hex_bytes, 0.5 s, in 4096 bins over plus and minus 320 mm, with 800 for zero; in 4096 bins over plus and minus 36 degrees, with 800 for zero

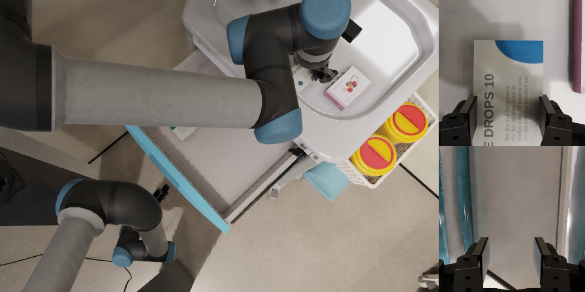R -205 1122 109, 56 -64 53, -47 -77 -44, 36. L 212 692 363, 18 97 17, 69 0 -72, 45. Camera 755, 0 97 24, 100 0 0

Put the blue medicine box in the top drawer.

8008008008008008009404DE698726800800800F23
